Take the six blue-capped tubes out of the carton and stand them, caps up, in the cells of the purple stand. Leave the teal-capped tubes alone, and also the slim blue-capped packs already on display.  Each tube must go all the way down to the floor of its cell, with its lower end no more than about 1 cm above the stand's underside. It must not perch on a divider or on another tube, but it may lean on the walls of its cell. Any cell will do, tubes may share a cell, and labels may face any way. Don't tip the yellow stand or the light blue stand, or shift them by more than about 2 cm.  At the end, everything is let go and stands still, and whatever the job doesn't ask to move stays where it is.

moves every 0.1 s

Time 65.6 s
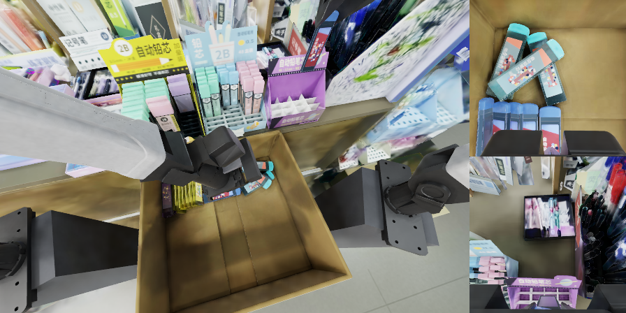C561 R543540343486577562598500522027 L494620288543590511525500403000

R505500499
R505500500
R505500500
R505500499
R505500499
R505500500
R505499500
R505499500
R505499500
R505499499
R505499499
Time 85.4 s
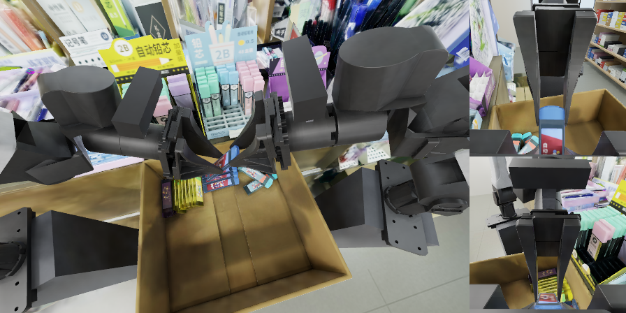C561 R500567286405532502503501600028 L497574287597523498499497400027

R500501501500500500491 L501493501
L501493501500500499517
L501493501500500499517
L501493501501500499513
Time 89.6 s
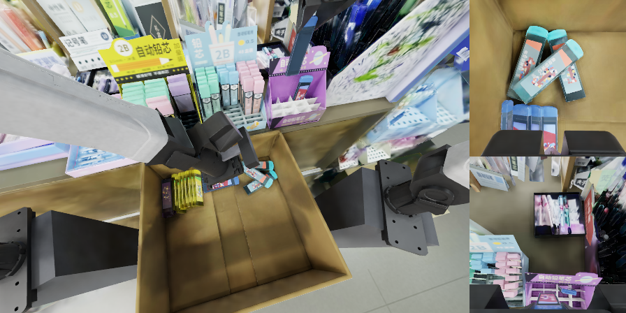C561 R533540339488578562597497523028 L494620295543590511526500404000

R506500503
R506498503
R506496503
R506494502502502501490
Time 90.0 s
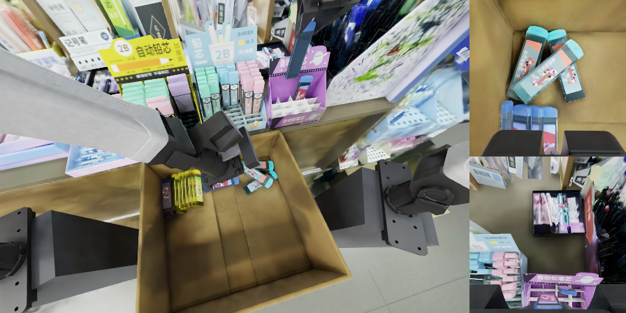C561 R534542340489578561597496522028 L494620295543590511526500404000

R505493502502502501490
R505493502502502501490
R505493502502502501490
R505493502502502501490
R505493502502502501490
R505493502502502501490
R504493501
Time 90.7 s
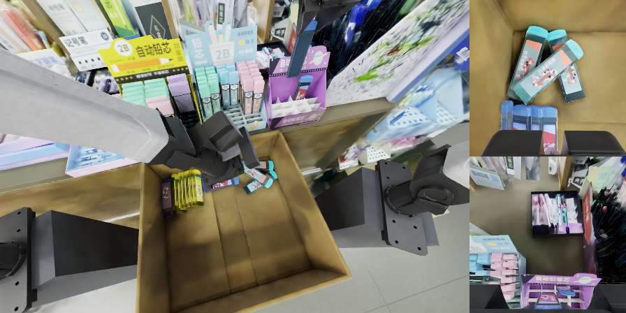C561 R534542340490578562598496521028 L494620295543590511526500404000

R503494501
R501496500
R500497500
R500498500
R500498500
R500498500
R500498500
R500498500
R500498500
R500498500
R499498500
R499498500
R500510503498500500490 L499508501499499502500
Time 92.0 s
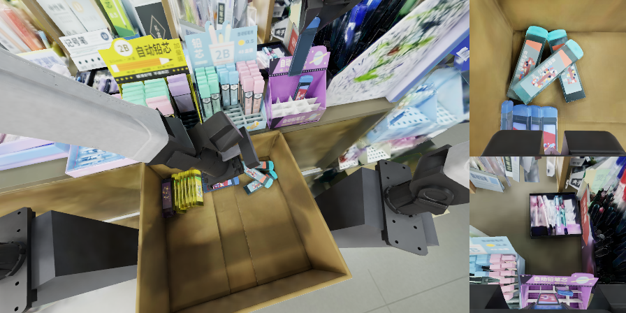C561 R535541340490577563598496520027 L494620295542590511526500404000

R501522506495500500490 L499515501499499504500
R501532506494499500490 L499517500499499503500
R500539501493498498490 L498515500
R498538498494496498490 L499511500
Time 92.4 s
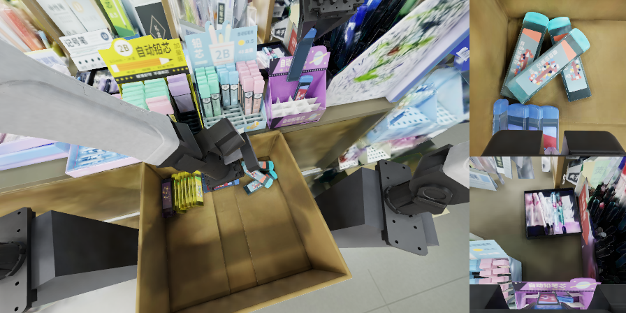C561 R536547343491578562598498517027 L493625295539592510527499404000

R497535497496496498490 L501509501
R498529497496497498490 L500508500
R499524496497497498490 L498508499
R498518497498497499490 L497508499
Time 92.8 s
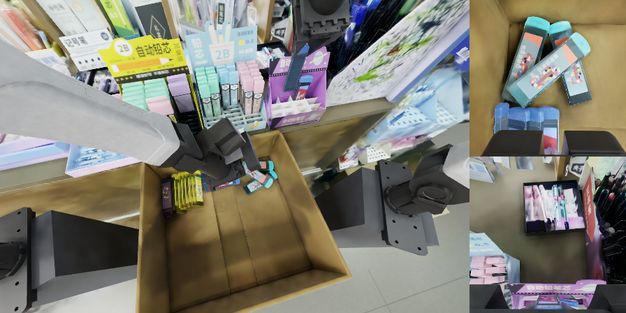C561 R536555343491579561598497518027 L494625296540591511527500404000

R498517496497497499490 L497508499
R499513496497497499490 L498508494
R498510497498497499490 L498508489
R498509497498497499490 L498508481
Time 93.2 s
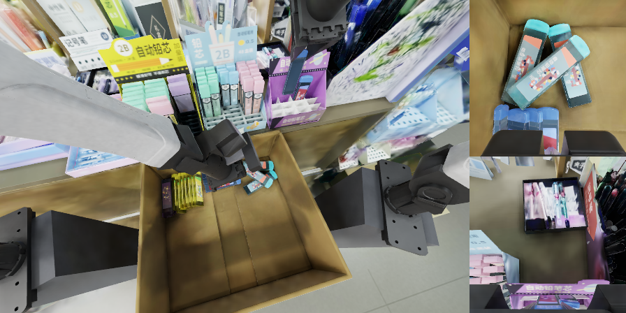C561 R536556343491579560598497518027 L495625295541590512528501404000

R499508497498497499490 L496509475
R499508497498497499490 L492509471498499503500
R499508497498497499490 L490509468497499503500
R499508497498497499490 L489509461495500503500
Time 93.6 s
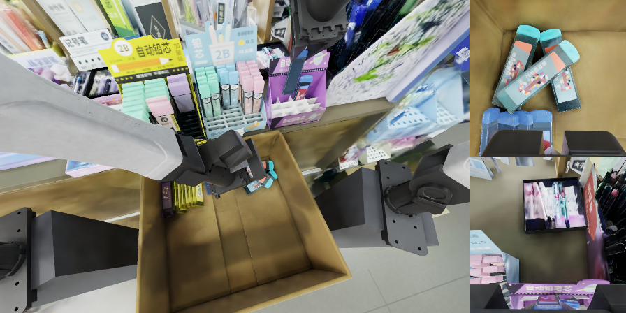C561 R536556343491579560598497518027 L497625293541590517529505404000

R499508497498497499490 L489509457494501503500
R499507497498498499490 L487506465493501503500
R499504498 L485504474493501502500
R499503499 L486497484494500502500
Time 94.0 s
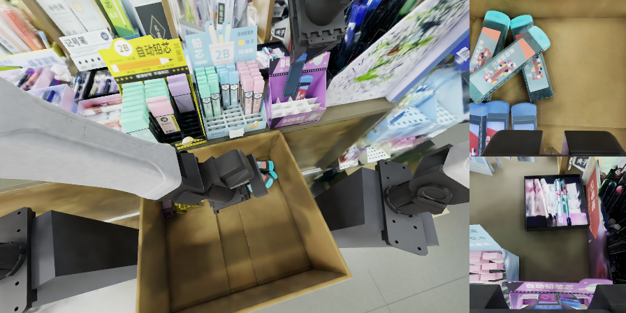C561 R536558342490580559598497520027 L496627283539591514527503404000

R499502499 L491489493496499500500
R499502499 L492482494497500500500
R499502500 L493477495
R499502500 L495467496
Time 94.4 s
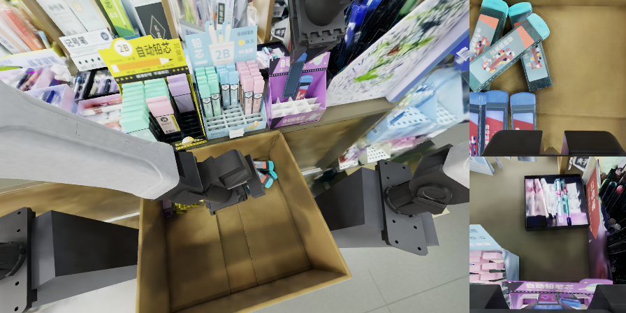C561 R536558342490580559598497520027 L493625282535593512528502404000

R499502500 L496459496499500497500
R499502500 L498465497499500496500
R499502500 L500476506498501499540
R499502500 L498487512497503503540
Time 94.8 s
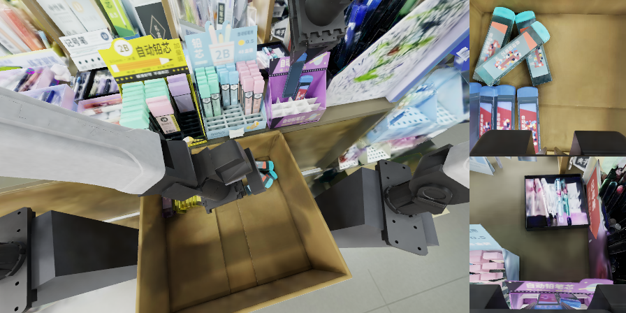C561 R536558342490580559598497520027 L492618281532594511528502404020

R499502500 L501490516497504503535
R499502500 L507492517499503499514
R499502500 L502502510499503499500
R499502500 L498509503498503500500
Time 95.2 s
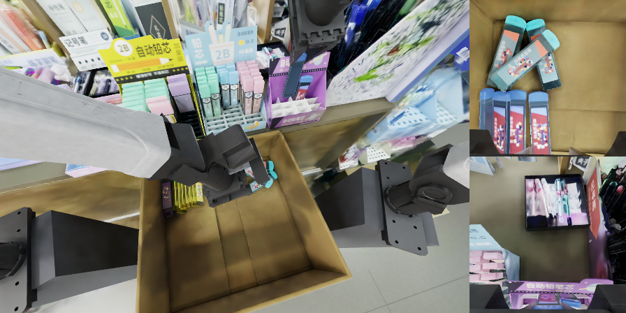C561 R536558342490580559598497520027 L493616285531594511528502404045

R499502500 L497511502498503501500
R499502500 L499510503498503500505
L501508504499502498505
L502507504499502498500
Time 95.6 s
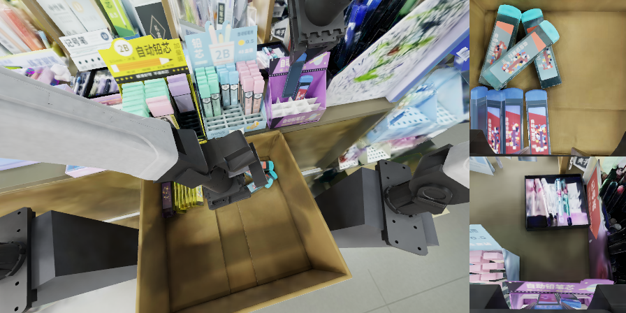C561 R536558342490580559598497520027 L493619285530595510527501404050

L501507503
L499506502
L500503503
L501500503499502498500
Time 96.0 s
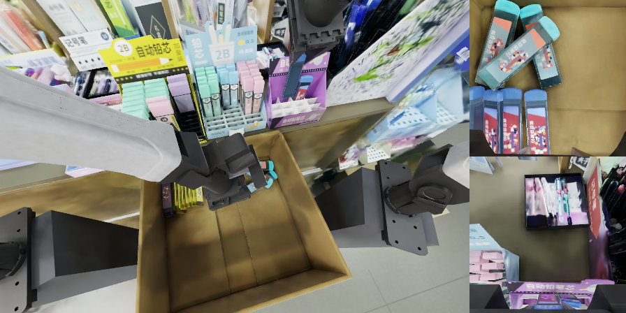C561 R536558342490580559598497520027 L492621285529595509527501404050

L502499503499502497500
L500500502
L499500501
L498500500
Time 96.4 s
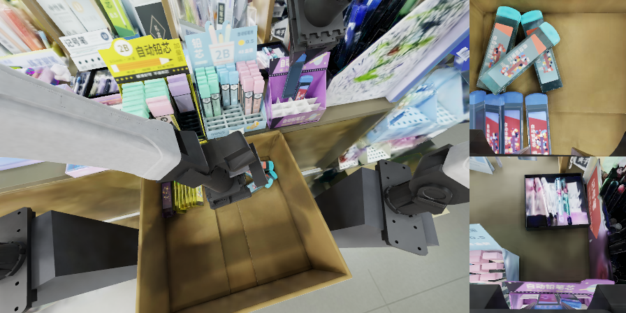C561 R536558342490581559598497520027 L493621286531595509526501404050

L497500500
L497500501
L497500501
L497500501
L497500500
L497500500
L497500500
L497500500
L497500500
L497500500
R500503499 L499488502500500499488
R500506499 L500478504501500498488
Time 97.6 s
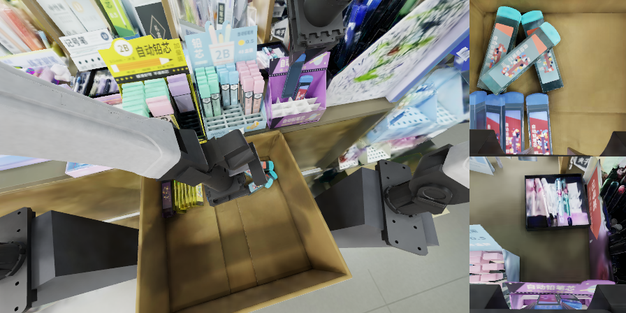C561 R536558343490580559598497520027 L493621286532594508526500403040

R501507499 L502474504
R502509498 L511474511503498490464
R501509498 L518477516505497485460
R502508498 L513482513504497487477
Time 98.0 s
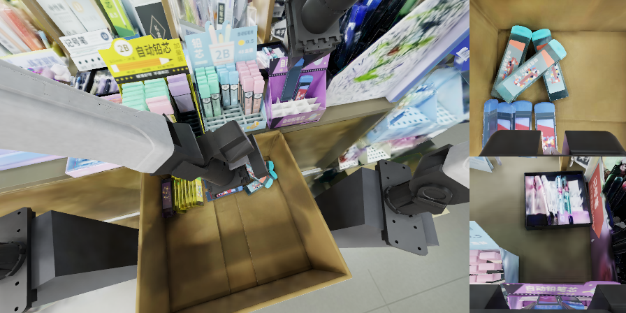C561 R536561343490580559598497520027 L496618289538592511527501404001

R502508498 L501492505501498495500
R502508498 L499498500
R502507498 L501499500
R502504497 L500502500
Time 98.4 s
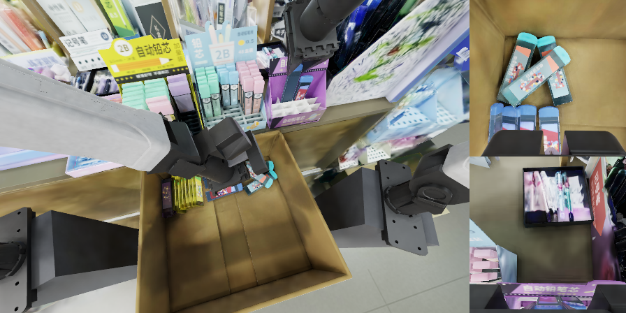C561 R536564342491581558598497520027 L497617291542590513528501404000

R501501499 L498506499
L497509499
L494513497
R501500498 L492513496
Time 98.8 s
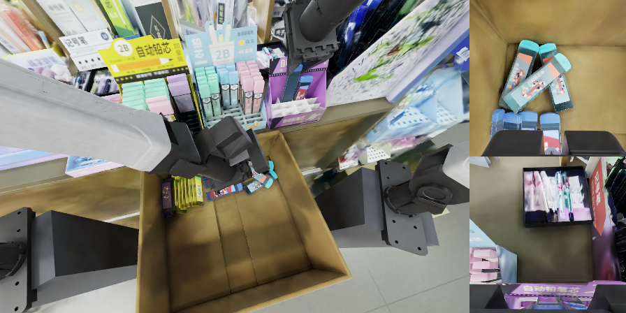C561 R536564342491581558598497520027 L499617292544589514528501404000

R501500498 L491512495498499503500
L491510496498499502500
L492509496
L492509496498499503500
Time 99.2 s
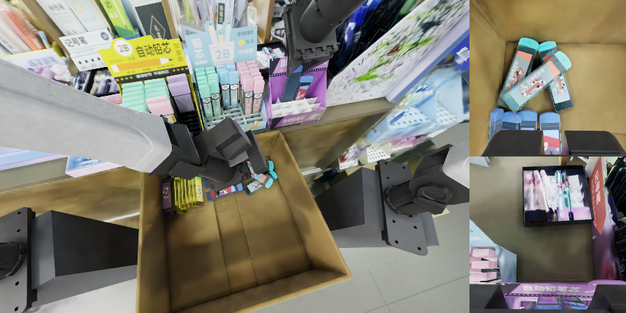C561 R536564342491581558598497520027 L498618292544589514528501404000

L492508496498499503500
R501498499 L493508496498499502500
R501498500 L493508496
R501498500 L493508496498499503500
R501498500 L492508496498499503500
R501497500 L493508496
R501497500 L493507497
R501497500 L493507497
R500497500 L493507496
R501497500 L493507496
R501497500 L493507497
R501497500 L493507497
R500497500 L493507496
R501497500 L493507497
R500498500 L493507497
R500497500 L493507496
R500498500 L493507496
R501497500 L493513497498499504500
R501498500 L492517497498499505500
R500497500 L492519497498499506500
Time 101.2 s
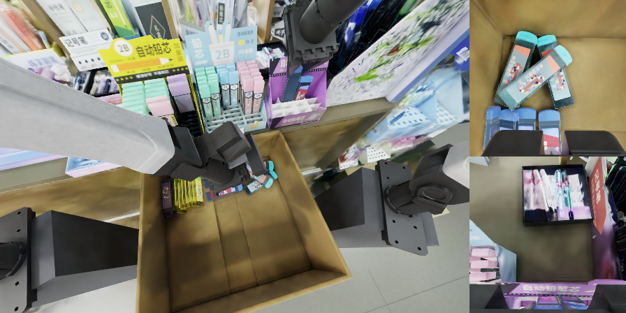C561 R536565342491581558598497520027 L497621291542590513528500404000

R500497500 L495513499498499504500
R500497500 L500509500
R501498500 L503507502
R501498500 L503505502
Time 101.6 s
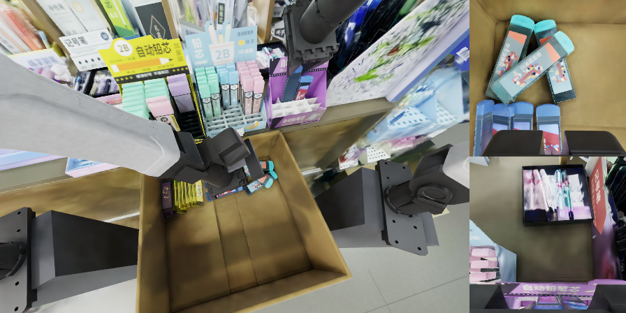C561 R536565342491581558598497520027 L495625290539592511528500404000

R500498500 L503506502
R501498500 L504507502
R500498500 L503507502
R501498500 L502507502
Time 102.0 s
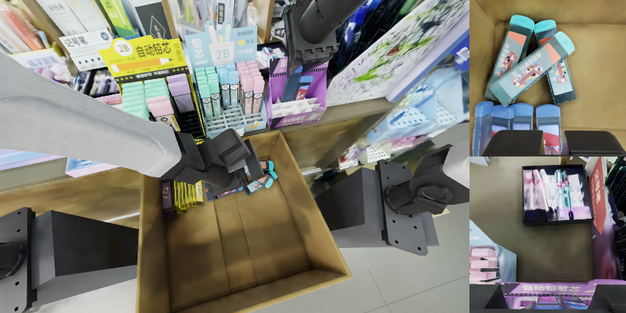C561 R536565342491581558598497520027 L495625290539591512528500404000

R501498500 L502507501
R501498500 L502507501
R500498500 L502507501
R500498500 L502507501
R500498500 L502507502
R500498500 L502507501
R500498500 L502507501
L502507501
L502507501
L501507501
L501507501
L501507501
L502506501
L502506501
L502507501
L502506501
L501506496
L501507491
L501507484
L500507477
L499507469
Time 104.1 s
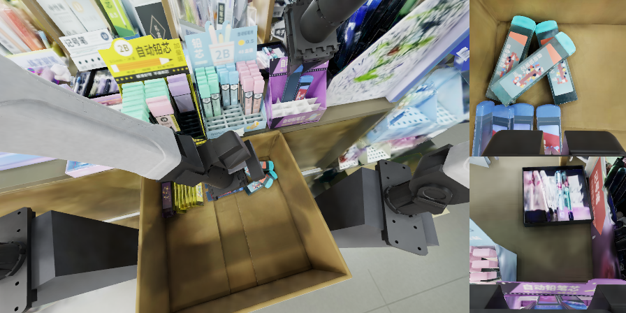C561 R536564342491581559598497520027 L496625290539591515530503405000

L498507462
L498507455495501501500
L497507449493502501500
L495505456492501501500
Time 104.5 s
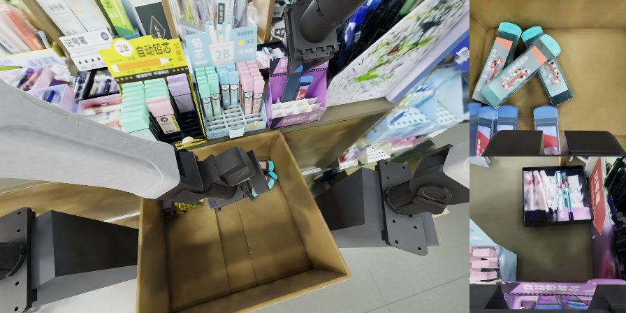C561 R536564342491581559598497520027 L498625284541589518529506405000

L490503467492500502500
L487499477493499503500
L486495480494500503500
L486489481494500503500
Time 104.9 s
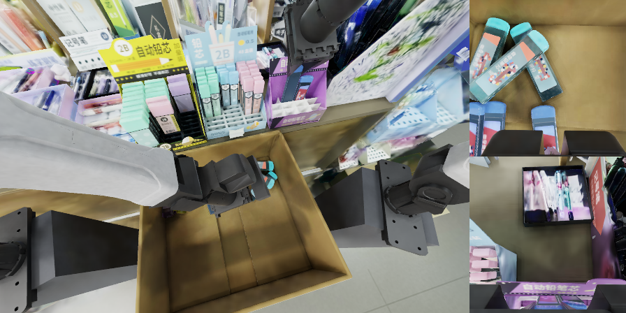C561 R536564342491581558598497520027 L497625280540590516529503405000

L487484483495501503500
L490474486497500502500
L494464489
L500466499498502500540
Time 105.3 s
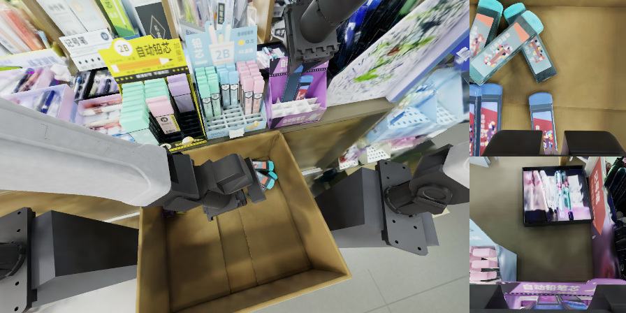C561 R536564342491581558598497520027 L492622277534593512529501404004

L503473507498503502540
L506482511498504502536
L510490512500503499517
L506499507
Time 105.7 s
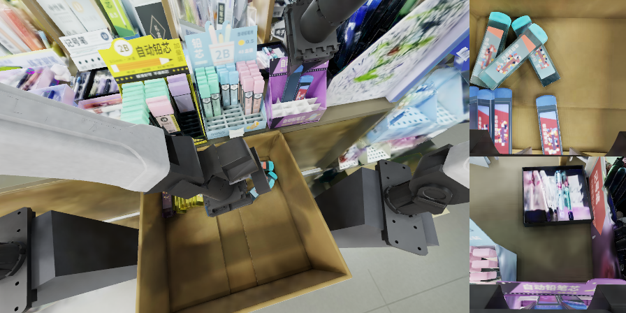C561 R536564342491581558598497520027 L494617280532594509527500404045

L500506501
L499509499
L501508500
L500507500
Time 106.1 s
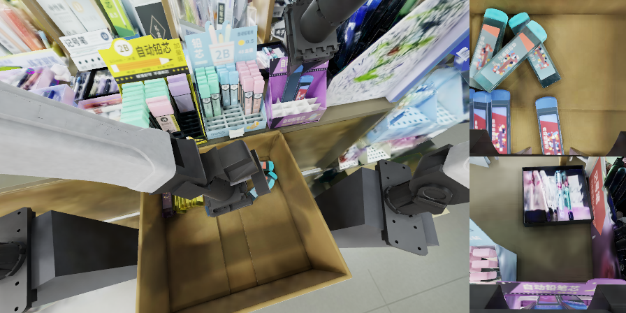C561 R536564342491581558598497520027 L494619280532594509526500403046

L499507499
L498505499
L498503499
L498501499
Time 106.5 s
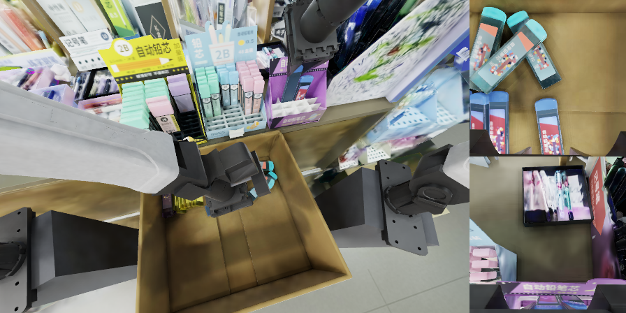C561 R536564342491581558598497520027 L494621280532594509526500403046

L498501499
L498501499
L498501499
L498501499
L498501499
L498501499
L498501499
L498501499
L498501499
L498501499
L498501499
L498501499
L498501499
L498501499
L499505499500492501500
L500508499500484501500
L500511500500484501500
